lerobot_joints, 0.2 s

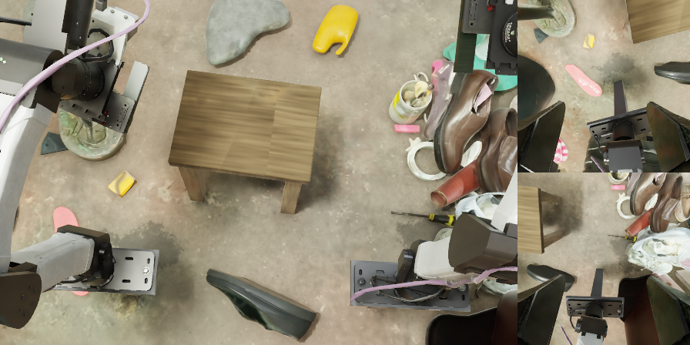R joints -11 86 110 -87 -6 -10, 279 -322 606, 48 1 -88, 0 -100 -1, 87. L joints -10 69 79 -76 2 11, 220 243 528, 39 -9 -91, -35 -93 -6, 87. Camera -115 -15 1292, 30 2 -95, 5 -100 0
{"right_j1.pos": -11.1, "right_j2.pos": 85.8, "right_j3.pos": 110.4, "right_j4.pos": -86.7, "right_j5.pos": -5.8, "right_j6.pos": -9.8, "right_grip.pos": 100, "left_j1.pos": -10.1, "left_j2.pos": 69.0, "left_j3.pos": 78.7, "left_j4.pos": -75.8, "left_j5.pos": 1.6, "left_j6.pos": 11.0, "left_grip.pos": 100}

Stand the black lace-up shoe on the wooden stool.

{"right_j1.pos": -11.1, "right_j2.pos": 85.8, "right_j3.pos": 110.4, "right_j4.pos": -86.7, "right_j5.pos": -5.8, "right_j6.pos": -9.8, "right_grip.pos": 100, "left_j1.pos": -16.0, "left_j2.pos": 65.2, "left_j3.pos": 73.0, "left_j4.pos": -72.6, "left_j5.pos": -0.2, "left_j6.pos": 10.3, "left_grip.pos": 100}
